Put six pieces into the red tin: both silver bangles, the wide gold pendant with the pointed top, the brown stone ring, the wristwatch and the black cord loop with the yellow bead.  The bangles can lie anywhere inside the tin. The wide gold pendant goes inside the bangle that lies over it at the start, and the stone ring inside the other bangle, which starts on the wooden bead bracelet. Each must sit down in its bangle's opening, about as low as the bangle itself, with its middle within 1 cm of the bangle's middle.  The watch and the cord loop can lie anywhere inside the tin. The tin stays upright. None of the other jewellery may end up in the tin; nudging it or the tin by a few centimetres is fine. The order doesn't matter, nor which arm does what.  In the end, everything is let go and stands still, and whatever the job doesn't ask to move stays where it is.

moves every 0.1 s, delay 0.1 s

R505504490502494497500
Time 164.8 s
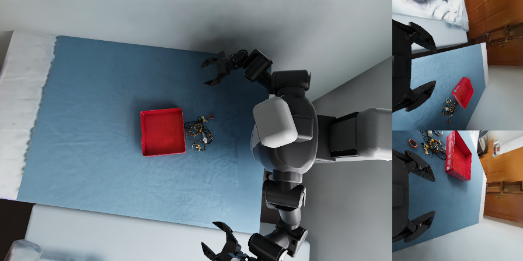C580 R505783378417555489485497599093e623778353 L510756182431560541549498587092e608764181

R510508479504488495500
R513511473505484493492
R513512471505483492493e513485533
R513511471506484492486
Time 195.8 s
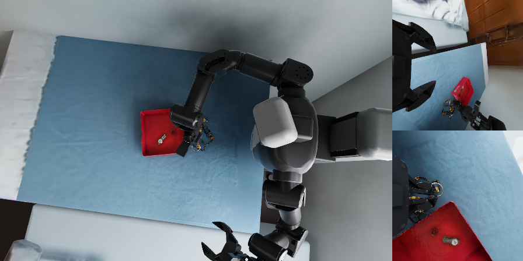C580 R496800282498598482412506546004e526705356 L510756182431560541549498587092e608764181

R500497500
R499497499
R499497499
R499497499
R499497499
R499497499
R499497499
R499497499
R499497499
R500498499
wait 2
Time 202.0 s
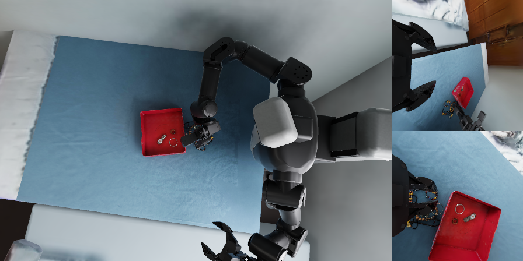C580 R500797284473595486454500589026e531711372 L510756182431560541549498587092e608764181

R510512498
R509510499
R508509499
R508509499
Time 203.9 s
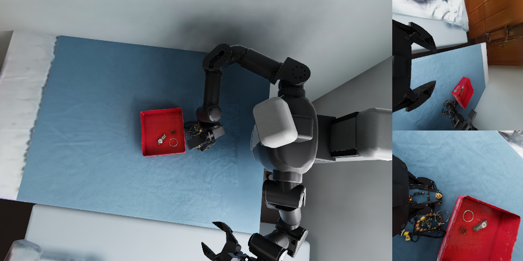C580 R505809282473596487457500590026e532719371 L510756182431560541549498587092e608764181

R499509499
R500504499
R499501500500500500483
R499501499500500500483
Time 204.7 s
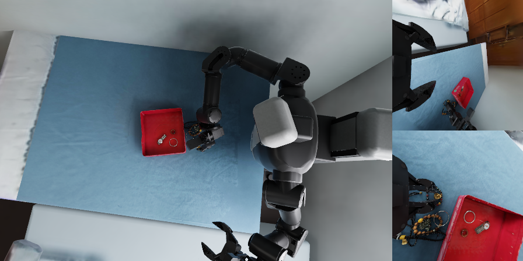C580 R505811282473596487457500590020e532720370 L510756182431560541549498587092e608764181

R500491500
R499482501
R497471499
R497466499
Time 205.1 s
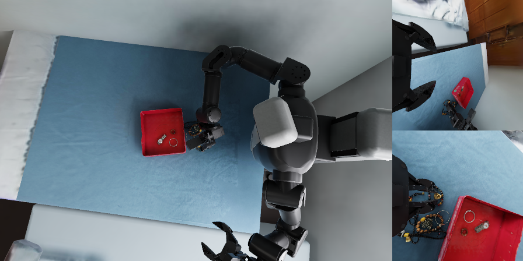C580 R505806283475596488457500590020e531718370 L510756182431560541549498587092e608764181

R497477498
R497491499
hold
hold
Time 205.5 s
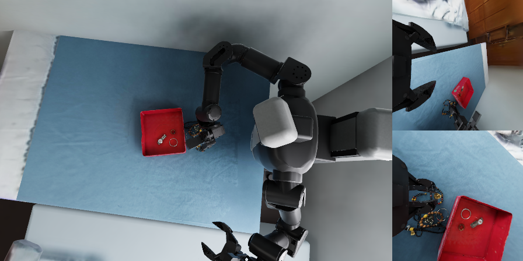C580 R505800282474596488457500590020e531714371 L510756182431560541549498587092e608764181

hold
R490489502500502500490
R479479503500504500490
R463469504500507502490
R457465504500509502490
R457475504499509501490
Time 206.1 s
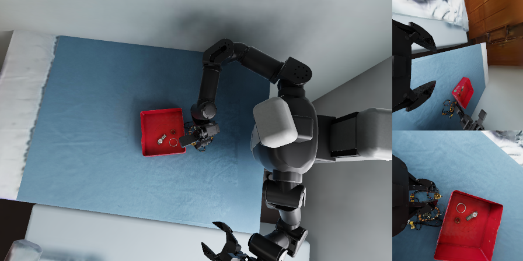C580 R496792284474596490463500593020e530710370 L510756182431560541549498587092e608764181

R460486504499508501490
R466493504500506500490
R470506502500506500490
R472519502500507501490
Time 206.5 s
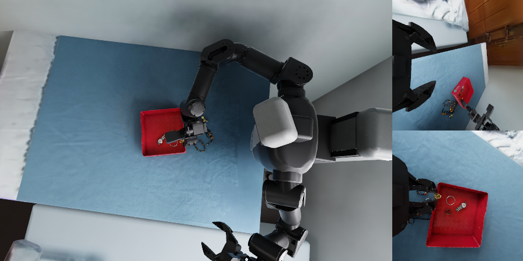C580 R481787286472596492473500596020e529707367 L510756182431560541549498587092e608764181

R477528504500507500490
R483532503500505499490
R485534503500505500490
R489532502501504500490
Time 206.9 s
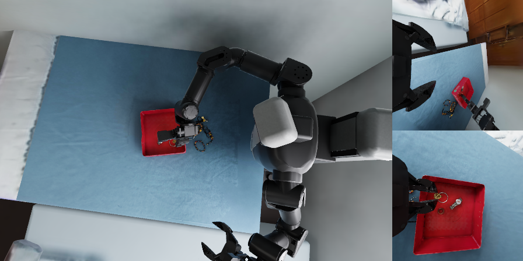C580 R471799287471595494482500598020e527712362 L510756182431560541549498587092e608764181

R494528502
R496524500
R498516501
R500510500
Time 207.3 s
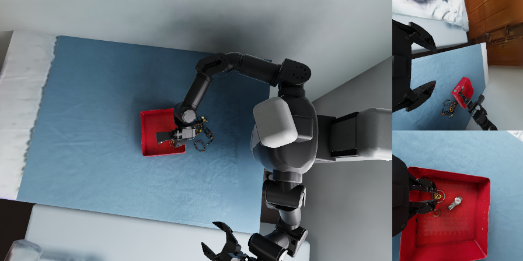C580 R469808288471596495483500599020e527716359 L510756182431560541549498587092e608764181

R499507499
R500506500500500500514
R500503500500500500509
R500501500500500500507
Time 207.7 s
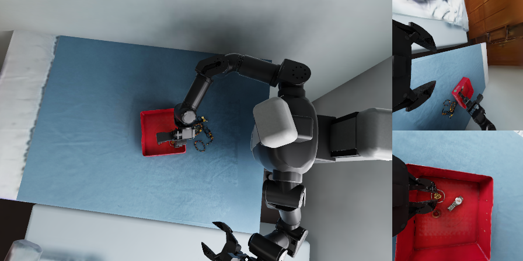C580 R469810288471596495483500599024e527717358 L510756182431560541549498587092e608764181

hold
hold
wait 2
R500495500
R500488500
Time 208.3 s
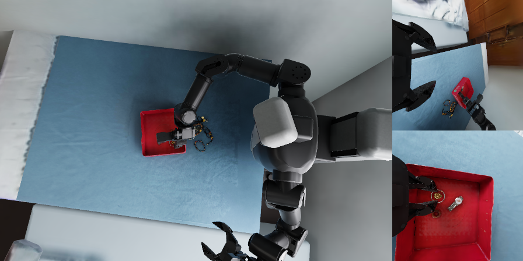C580 R469810288471596495483500599028e527717359 L510756182431560541549498587092e608764181

R499481500
R498478499
R499485499
R499493498
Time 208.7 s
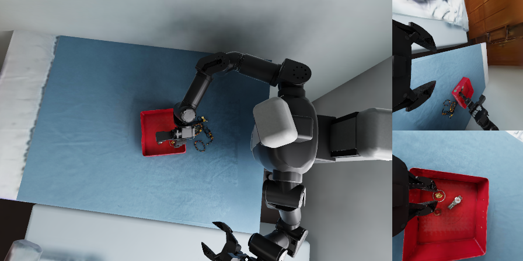C580 R469804288471596496483500599028e527715359 L510756182431560541549498587092e608764181

R500498499
R500498499
R500498499
R500498499
R500498499
R500498499
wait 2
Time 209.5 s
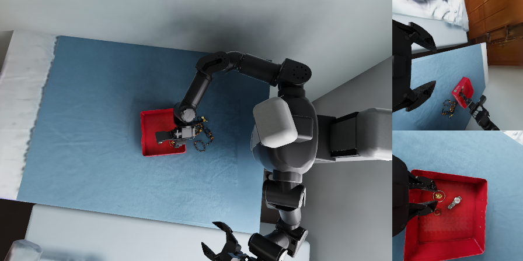C580 R469803288471596495483500599028e527714361 L510756182431560541549498587092e608764181

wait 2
R506489508
R513479515500501500500
R518469522499503500500
R524465525499503500500
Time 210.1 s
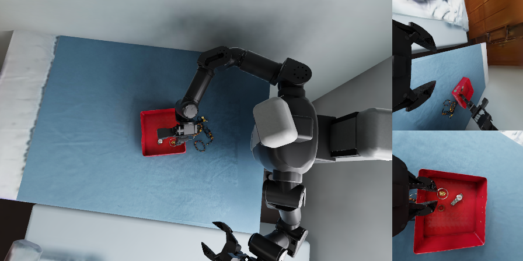C580 R474796293472596496485500599028e530711368 L510756182431560541549498587092e608764181

R523471526
R522480524500502501500
R520486522
R520500520500502500500
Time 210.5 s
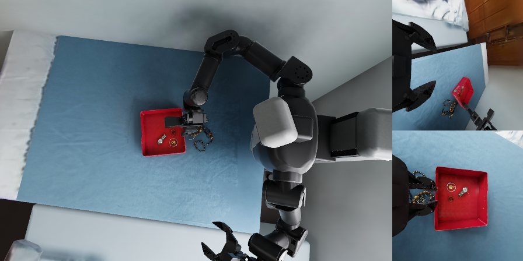C580 R484787303471596497488500599028e536708380 L510756182431560541549498587092e608764181

R520513521
R522522522500502499500e515503520
R520526520e514504517
R516523518501502500500
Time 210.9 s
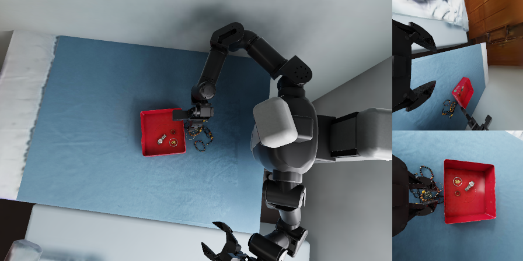C580 R490792310471596497491500600028e541709388 L510756182431560541549498587092e608764181

R514521514
R513518511
R508513507
R507511506500501499500
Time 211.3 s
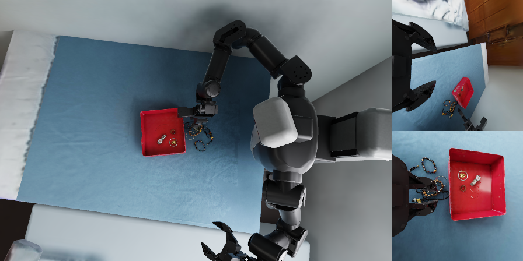C580 R495799316470595498492500600028e545711392 L510756182431560541549498587092e608764181

R506510506
R506510506
R505508504
R505508504
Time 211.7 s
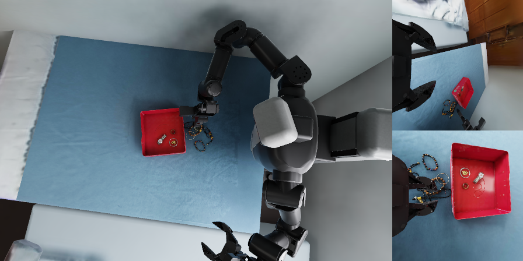C580 R496801317471596498493500600028e547712393 L510756182431560541549498587092e608764181

R504507504
R504507504
R504507503
R504506503
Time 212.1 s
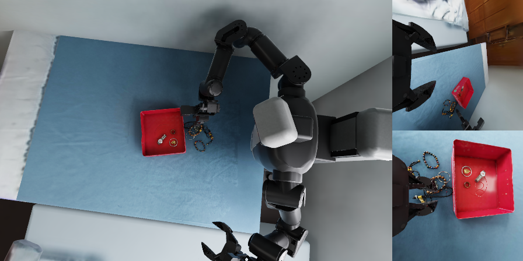C580 R498803318471596498493500600028e548713394 L510756182431560541549498587092e608764181

R503504502
R501503501
R501503500
R501503500
R501502500
R501502500
R501502500
R501502500
R501502500
R501502500
hold
